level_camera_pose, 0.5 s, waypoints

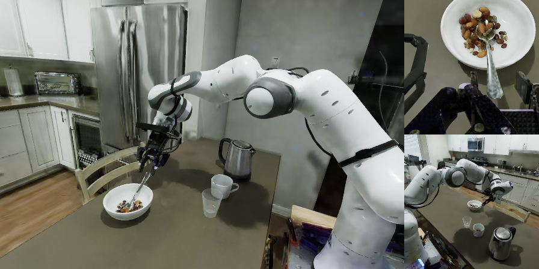R -185 419 680, -18 76 -63, -95 2 31, 50. Camera 530, 3 34 94, 100 -8 0
R454605420482576437405502531050

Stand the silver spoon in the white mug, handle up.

R453612419481577439404500530036
